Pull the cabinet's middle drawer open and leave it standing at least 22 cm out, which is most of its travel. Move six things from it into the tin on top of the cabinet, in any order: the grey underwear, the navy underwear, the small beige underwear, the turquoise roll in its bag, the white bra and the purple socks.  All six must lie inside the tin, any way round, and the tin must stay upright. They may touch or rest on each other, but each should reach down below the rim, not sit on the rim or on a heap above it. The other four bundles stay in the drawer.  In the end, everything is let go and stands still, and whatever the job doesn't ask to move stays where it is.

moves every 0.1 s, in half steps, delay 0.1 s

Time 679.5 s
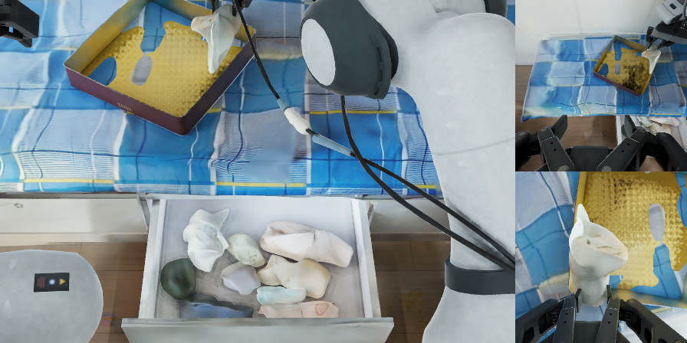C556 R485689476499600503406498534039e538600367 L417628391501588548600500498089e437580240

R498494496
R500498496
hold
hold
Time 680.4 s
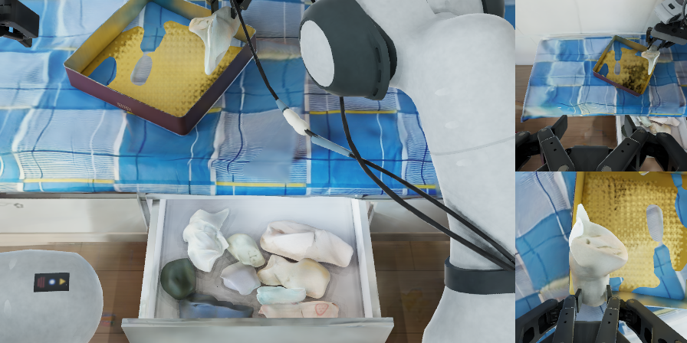C556 R485691474499600501408499539039e537601367 L417628391501588548600500498089e437580240

R501576508
R501564510
R501554512506502501490
R501538512506502501490
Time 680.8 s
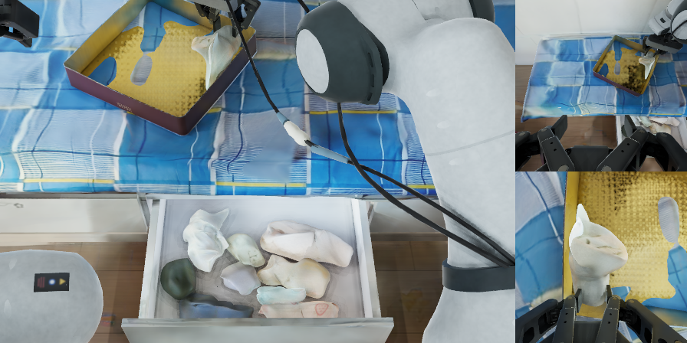C556 R485701473500600499408500540039e537605369 L417628391501588548600500498089e437580240

R501528512506502501490
R501518514506500501490
R501512514508500501490
R501508514508500501490
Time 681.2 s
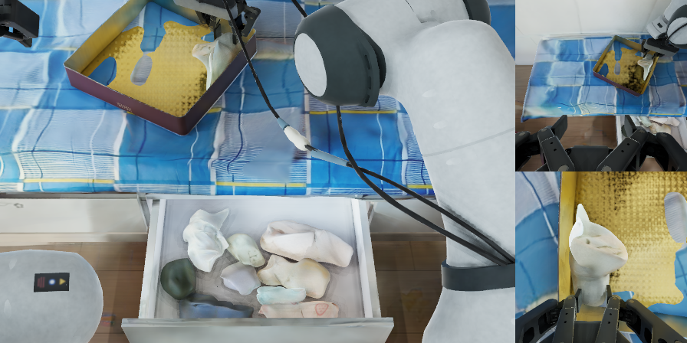C556 R485705473500600499409500540039e537607369 L417628391501588548600500498089e437580240

R501508514508500501490
R501506512506500501521
R501502512506500501521
R503502508506500501521
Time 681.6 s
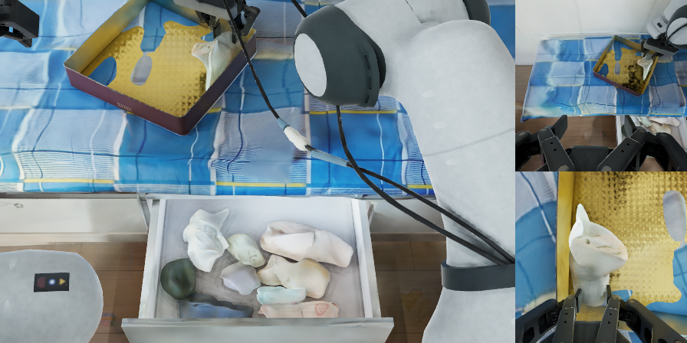C556 R485705474499600500409499540041e537607369 L417628391501588548600500498089e437580240

R503502506504500500516
R504482502502500500507
R504460498
R505424494
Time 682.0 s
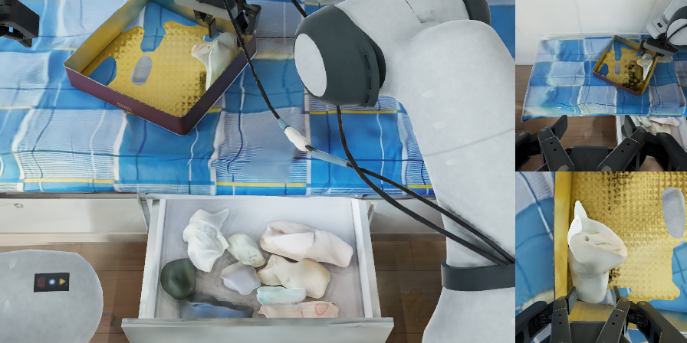C556 R485704475499600502409498541060e537606369 L417628391501588548600500498089e437580240

R505394490
R510384455498506498500
R514384423494512495500
R517418391492516495500
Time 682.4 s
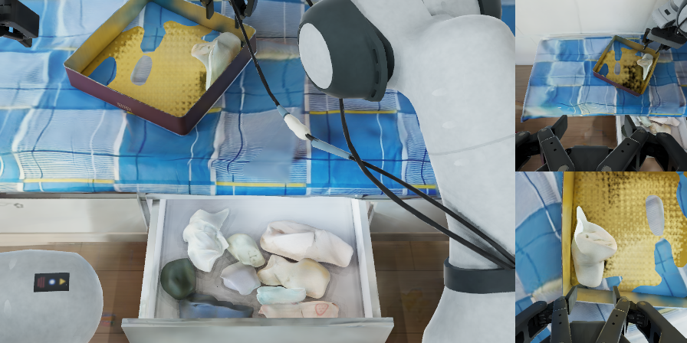C556 R484692476498600504409496542060e538600367 L417628391501588548600500498089e437580240

R519450373492518495500
R523476364492518495500
R523492392496514496500
R524496396498514498494
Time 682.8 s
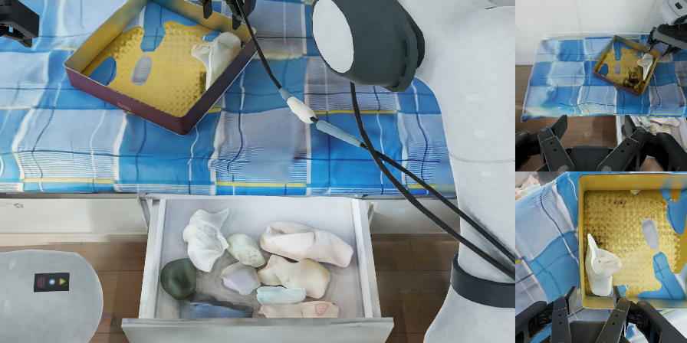C556 R484684462499600501413499549060e539586359 L417628391501588548600500498089e437580240

R524496396498516498494
R523494390500518498495
R519492405500514498500
R518490403500514500500
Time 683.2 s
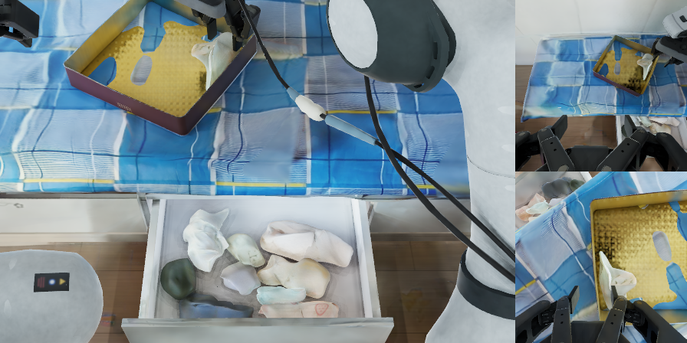C556 R486685450501600499417501556054e541577351 L417628391501588548600500498089e437580240

R518488399502516500500
R519490393502518500500
R515490409502514500500
R515488407502514500494
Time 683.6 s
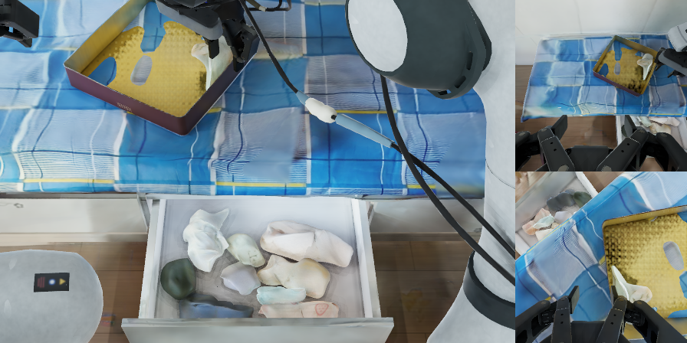C556 R487685437501600498422502562054e543570344 L417628391501588548600500498089e437580240

R515488405502516500494
R514490397502518500500
R513490413502514500500
R513492411502516500500
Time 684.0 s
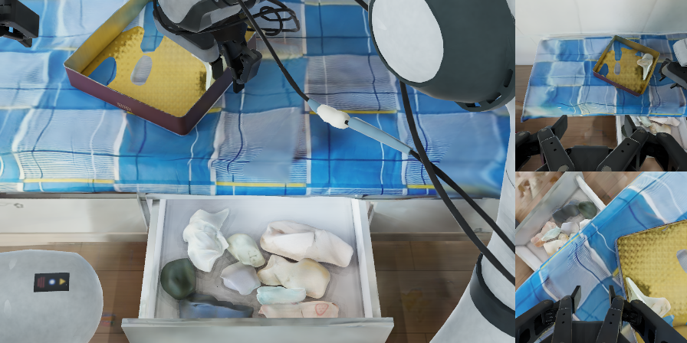C556 R488685425502600497427503568048e546565337 L417628391501588548600500498089e437580240

R513494407502518500500
R514498399502520500500
R510496417502516502500
R512500415502516502500
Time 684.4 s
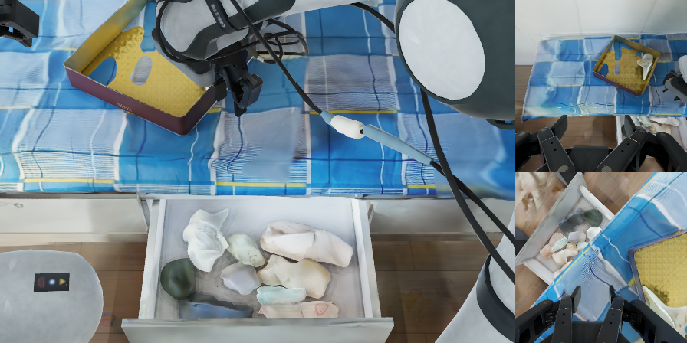C556 R489686412503600496434505575048e548560330 L417628391501588548600500498089e437580240

R513504411502520502500
R516510403502522502500
R512506419504518502500
R514512421504520500494
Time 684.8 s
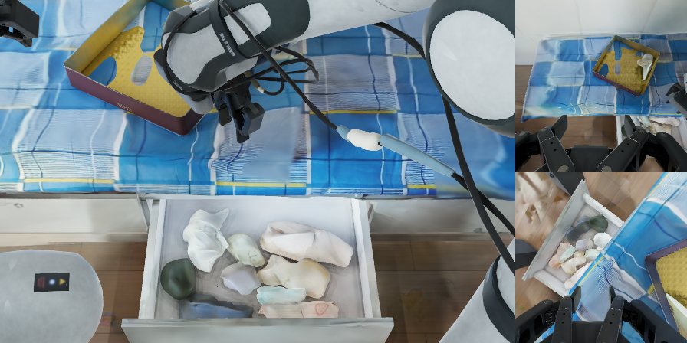C556 R491688400503600495442506581048e551558324 L417628391501588548600500498089e437580240

R516518419504524500494
R519526413502526500495
R515520429502520502500
R518530435504522502500
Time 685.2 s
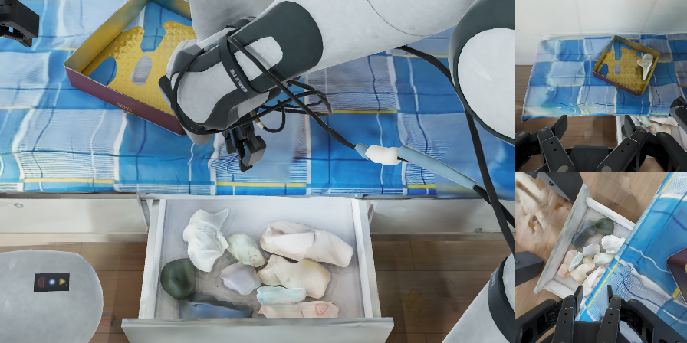C556 R494693389504600494452507587042e553556320 L417628391501588548600500498089e437580240

R520538440504528500500
R524550436504532500500
R517538447502524500500
R516546457502524500500
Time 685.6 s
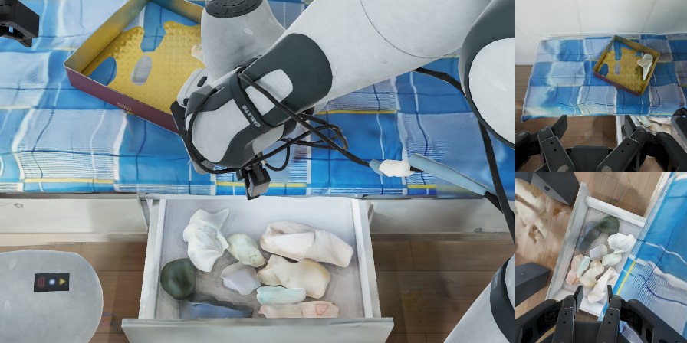C556 R497700380504600493465508593042e554555318 L417628391501588548600500498089e437580240

R517556466502526500500
R519570466502530500500
R515562473502522500500
R514568475502524500500
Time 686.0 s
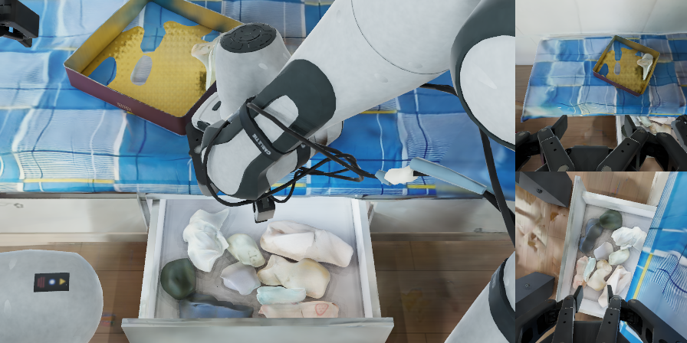C556 R501709374504600493479508597042e552556320 L417628391501588548600500498089e437580240

R514572477502526500500
R517582474502528500500
R514568479500522500500
R512574483500518498500
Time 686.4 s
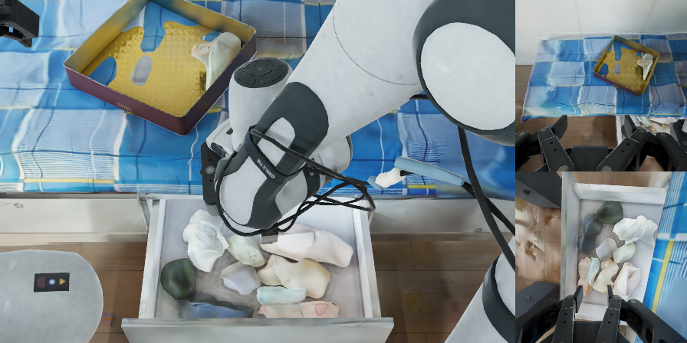C556 R505719370503600493492508599042e548559325 L417628391501588548600500498089e437580240

R509578487502516498500
R507588487502516498500
R505574486502512498500
R501574490500508500500
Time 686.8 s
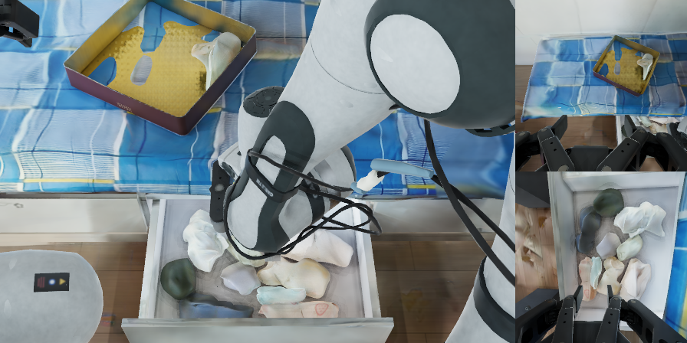C556 R508732367504600492502508600042e541565333 L417628391501588548600500498089e437580240

R496568496e461548550
R492562501
R490556503
R487548505500500500500
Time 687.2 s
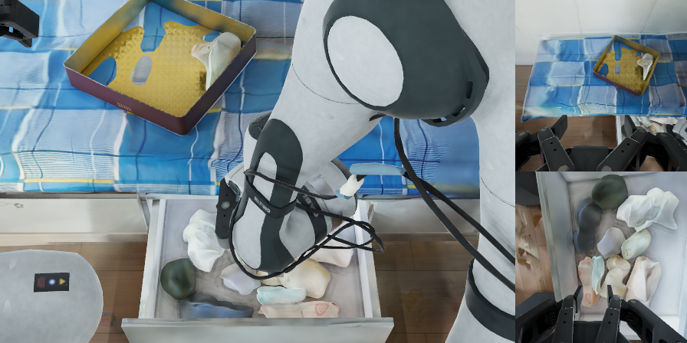C556 R510739365504600492505508600042e536570339 L417628391501588548600500498089e437580240

R487538507
R485532509
R485526509
R487526507
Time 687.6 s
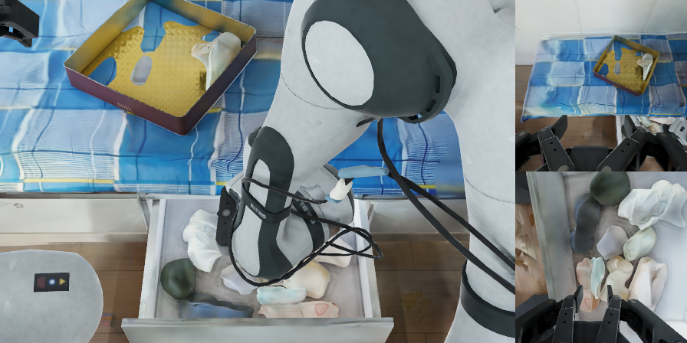C556 R510745365505599491505509599042e533574342 L417628391501588548600500498089e437580240

R487524507
R487526505
R487522505
R487516507
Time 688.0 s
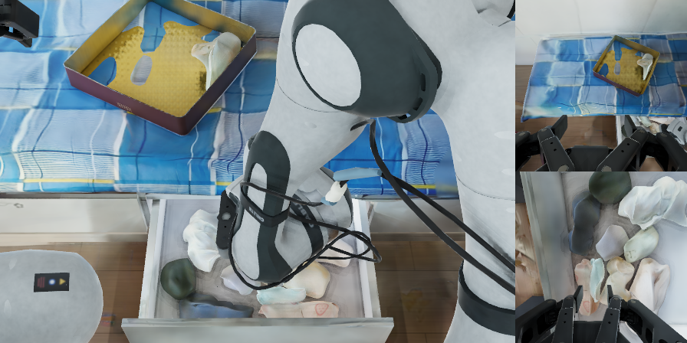C556 R510748365505599491505509599042e532577344 L417628391501588548600500498089e437580240

R487512507
R487506507
R487504507
R487504507
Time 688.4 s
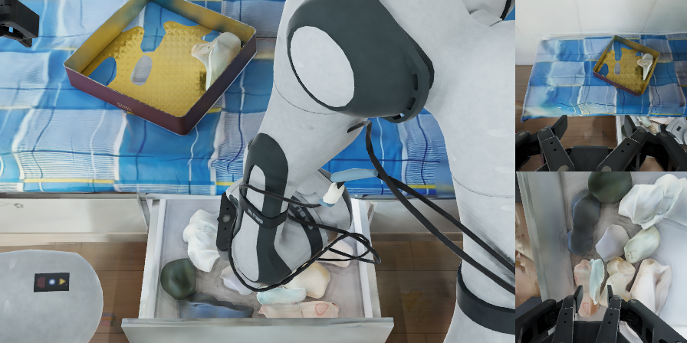C556 R510749365505599491505509599042e531578345 L417628391501588548600500498089e437580240

R489504505
R492504501
R496502500
hold
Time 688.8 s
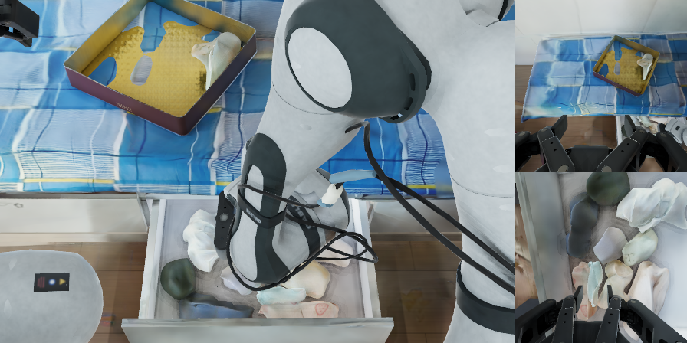C556 R509749366504600492505508600042e531578345 L417628391501588548600500498089e437580240

hold
hold
hold
R500514500498502496500
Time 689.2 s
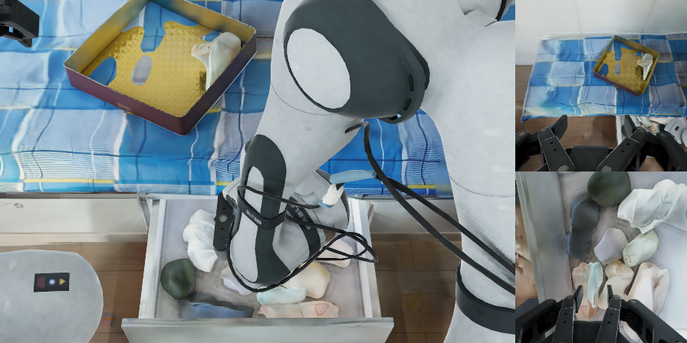C556 R508749366504600492504508600042e530579346 L417628391501588548600500498089e437580240

R498530500495504493500
R498552498495504493500
R503570494495502493500
R507574495495502493500
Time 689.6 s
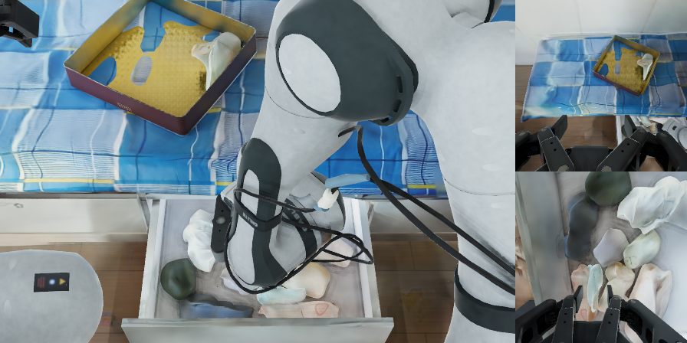C556 R508753365505599491506509599042e528582347 L417628391501588548600500498089e437580240

R506572497
R504562498
R504554500
R502538502
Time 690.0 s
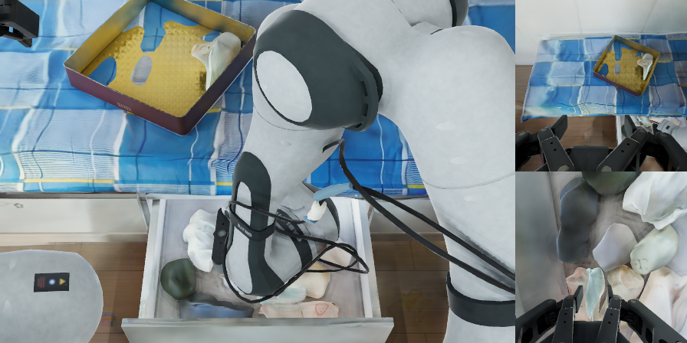C556 R509762364507599489507511599042e524590351 L417628391501588548600500498089e437580240

R502526502
R500514504
R500506504
R502504504
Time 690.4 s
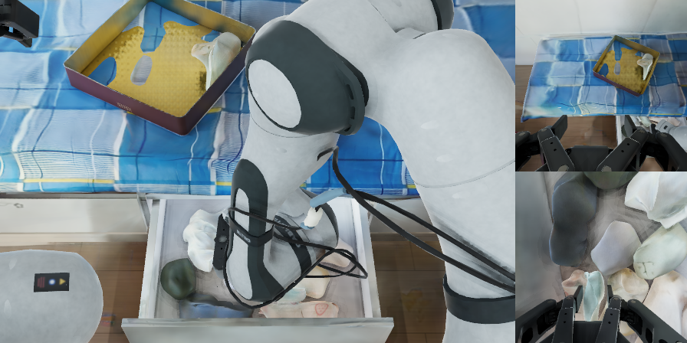C556 R509766364507599488507511599042e522594353 L417628391501588548600500498089e437580240

R502504504
R502504502502500500460
R502504502502500500460
R502502502500500500460
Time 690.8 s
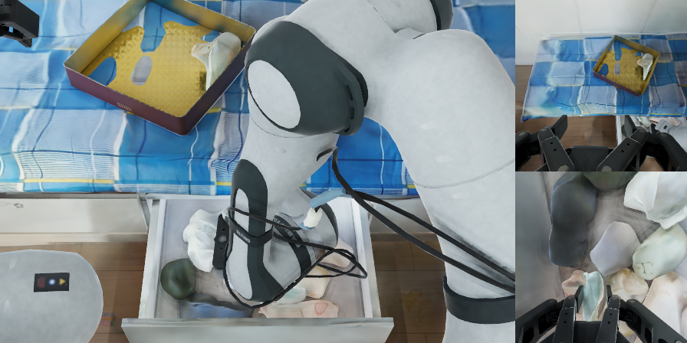C556 R509766364507599489506511599035e522594353 L417628391501588548600500498089e437580240

R504502500500500500469
R504502500500500500478
R502500500500500500482
R502500498500500500482
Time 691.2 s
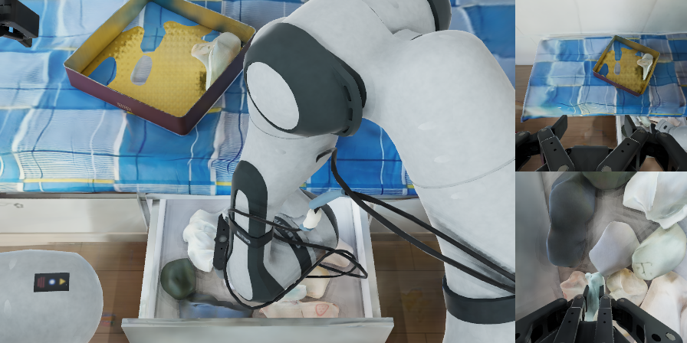C556 R509767364507599489506510599018e522594353 L417628391501588548600500498089e437580240

R500498498500500500482
hold
hold
hold
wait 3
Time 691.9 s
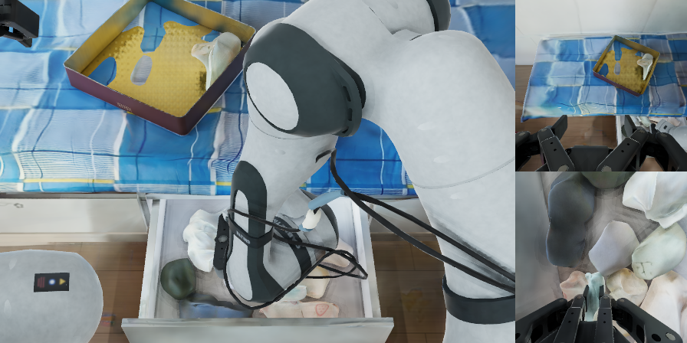C556 R509767364507599489507510599018e522594353 L417628391501588548600500498089e437580240

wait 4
R502482500
R502464498
R500444498502500500490
R500426498
R502408496502500498490
R507396495
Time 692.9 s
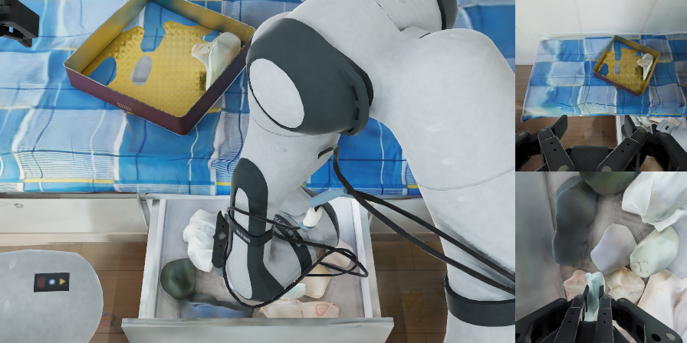C556 R508761365506599491506508599018e524589350 L417628391501588548600500498089e437580240

R511378493498502496490
R511364491495504493490
R513352489493506493490
R513346489492508495490
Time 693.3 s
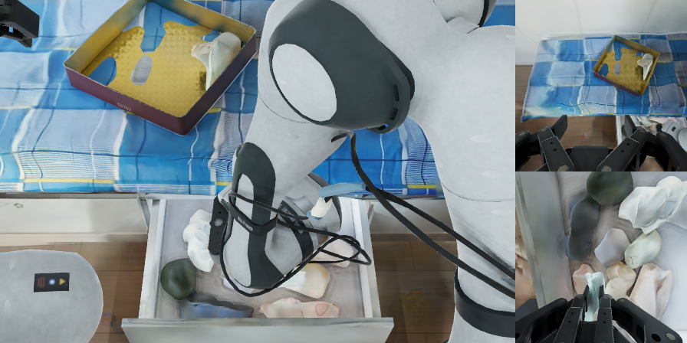C556 R507749365507599491506508599018e528578343 L417628391501588548600500498089e437580240

R516338485494508497490
R518334482494506497490
R520328478494506499490
R522324478494506499490
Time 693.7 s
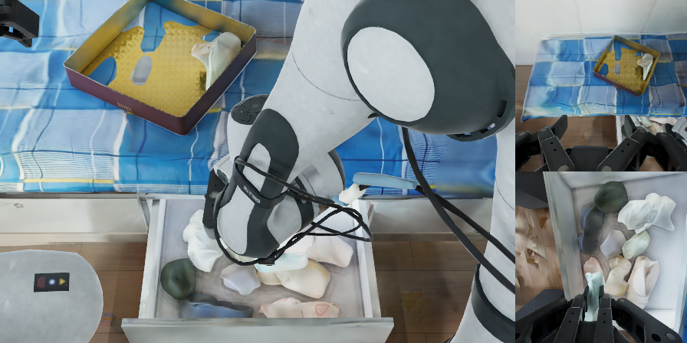C556 R507729365508599488507511599018e541564330 L417628391501588548600500498089e437580240

R516324485496504502490
R509326493
R483340514498502502490
R461354532
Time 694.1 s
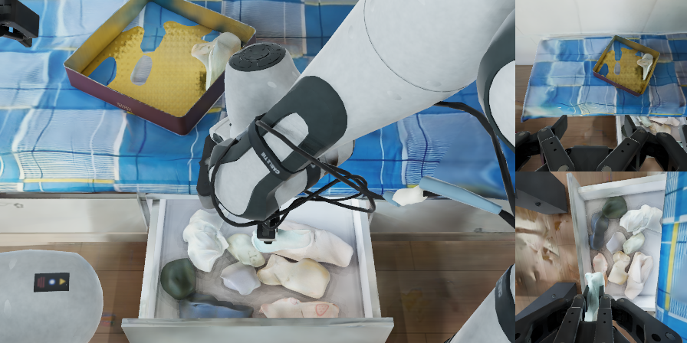C556 R506706363506599487507513599018e556554314 L417628391501588548600500498089e437580240

R436370556498502502490
R423384571
R424414577496500498490
R432438578494500495490
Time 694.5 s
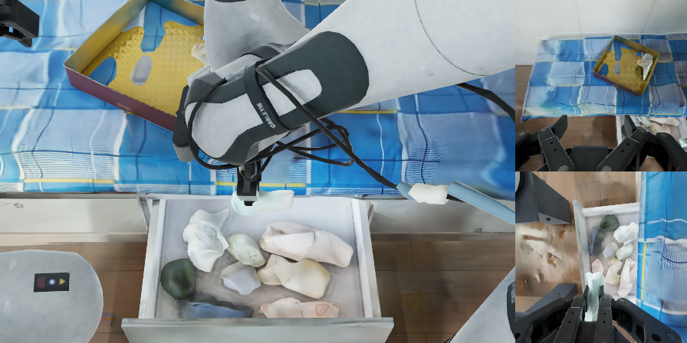C556 R495685372503599488506512599018e561552309 L417628391501588548600500498089e437580240

R438460578495500493490
R458480562495500493490
R459488568495500491490
R460488574497500492490
